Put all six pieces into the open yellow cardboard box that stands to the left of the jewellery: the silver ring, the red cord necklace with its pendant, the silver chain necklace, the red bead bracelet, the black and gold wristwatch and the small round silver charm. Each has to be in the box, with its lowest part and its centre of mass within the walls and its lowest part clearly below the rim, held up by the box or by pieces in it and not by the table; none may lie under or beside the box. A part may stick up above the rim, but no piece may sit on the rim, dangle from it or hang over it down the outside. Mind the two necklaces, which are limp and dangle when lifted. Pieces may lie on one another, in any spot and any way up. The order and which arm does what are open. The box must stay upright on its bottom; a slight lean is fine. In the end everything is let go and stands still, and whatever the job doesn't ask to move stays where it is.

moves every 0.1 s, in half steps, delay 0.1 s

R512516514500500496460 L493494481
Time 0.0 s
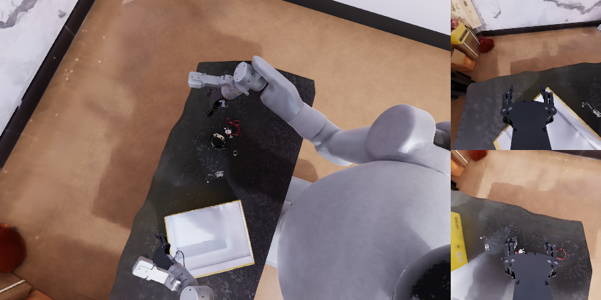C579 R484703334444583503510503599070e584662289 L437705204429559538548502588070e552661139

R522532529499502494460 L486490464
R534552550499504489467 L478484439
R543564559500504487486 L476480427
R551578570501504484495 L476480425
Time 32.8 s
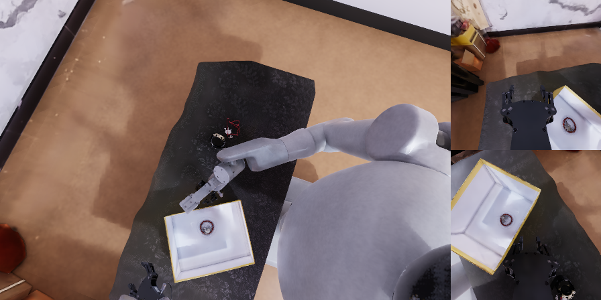C579 R480719254457586472447501585034e584662290 L429699182429559538548502588070e550657128

R532516616502554486500
R534516613499554485500e544510453
R533514613500554487500
R533516613500554487500
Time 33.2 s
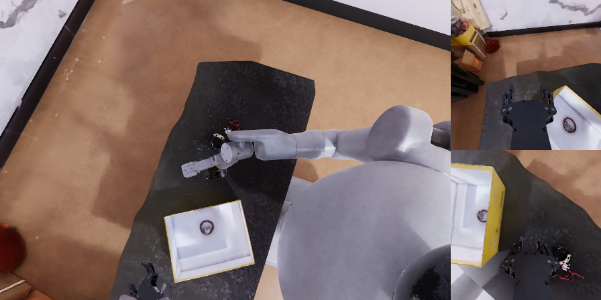C579 R484722275458590488479504598034e589663283 L429699182429559538548502588070e550657128

R533516613500552487500
R534518611498554487500
R534522606495558487500
R527538594495554487500
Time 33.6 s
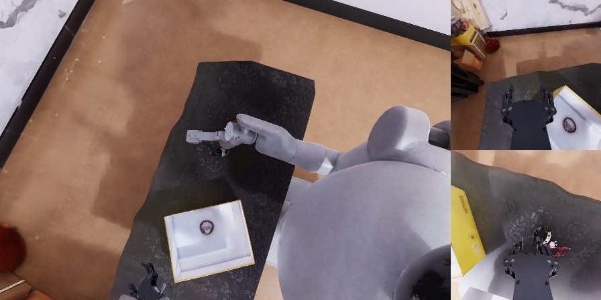C579 R491726300465594505517501599034e585664268 L429699182429559538548502588070e550657128

R515546582497548490500
R512548559498538492500
R508546538499528494500
R505536522499520494500
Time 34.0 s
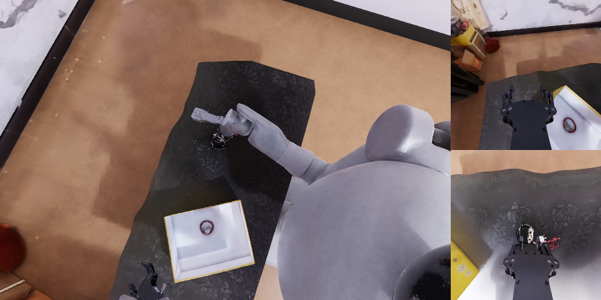C579 R494735313473595513544501590034e576663261 L429699182429559538548502588070e550657128

R502528513500514496500
R501514506501508497500
R501504502
hold
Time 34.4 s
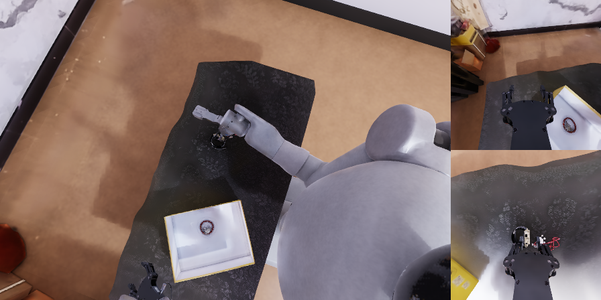C579 R494738315476596514550499587034e574663262 L429699182429559538548502588070e550657128

hold
hold
R503516492
R503530483
R506538486
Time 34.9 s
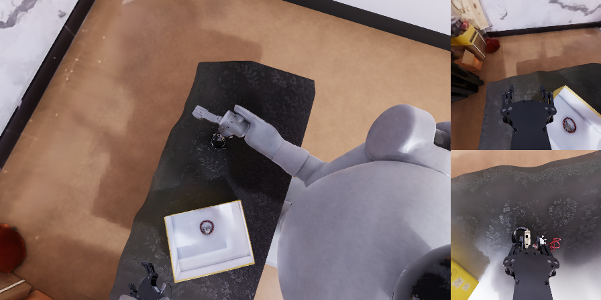C579 R494742313475596515550500587034e574663262 L429699182429559538548502588070e550657128

R508540494
R506532499
R502522499e505502518
R498514501e506504521
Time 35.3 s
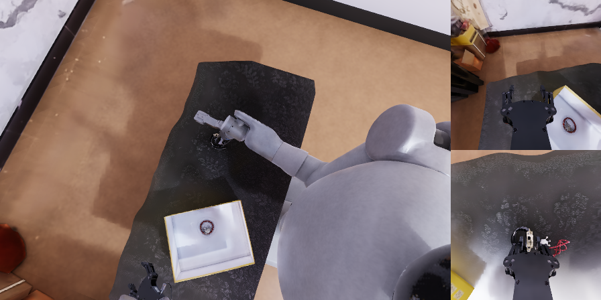C579 R494747312475596514550501586034e574663263 L429699182429559538548502588070e550657128

R505512506
R506508504499498498488
R504504503499498498488
R504502503500500500469
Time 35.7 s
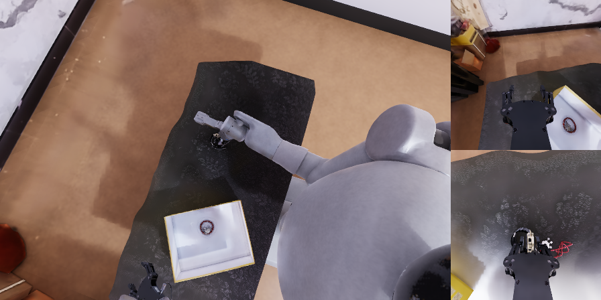C579 R494749313476596514549500587025e575664265 L429699182429559538548502588070e550657128

R501502502500500500475
R501502502500500500486e510502515
R501500502500500500490e510502515
R506502504502500499490
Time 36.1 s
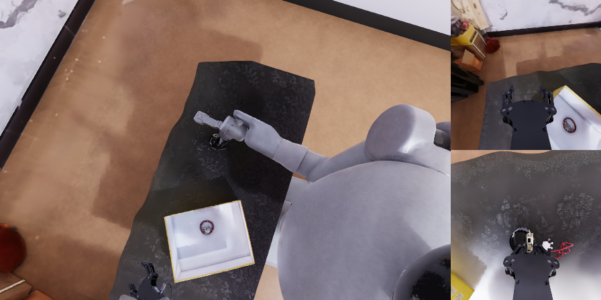C579 R494749313476596514549500587010e575664266 L429699182429559538548502588070e550657128

R502502499500500500490
hold
hold
hold
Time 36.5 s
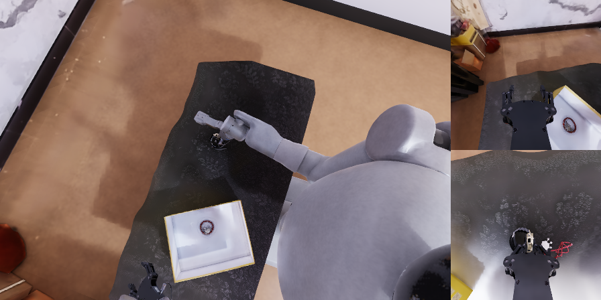C579 R494749313476596514549500587010e576664267 L429699182429559538548502588070e550657128

R502486499501498502490
R502472499502496504490
R501456493504492507490
R500446487505488511490
